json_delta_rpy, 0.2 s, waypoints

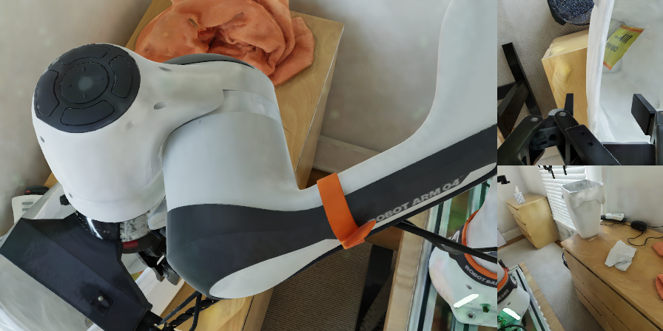R 466 255 367, 7 -1 -100, 96 -27 7, 60. Camera 275 439 991, 15 -47 -87, -95 -31 0

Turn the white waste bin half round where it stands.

{"arm": {"position": {"x": -5.7, "y": -4.1, "z": 0.0}, "rotation": {"roll": -0.3, "pitch": 0.2, "yaw": 0.0}}}
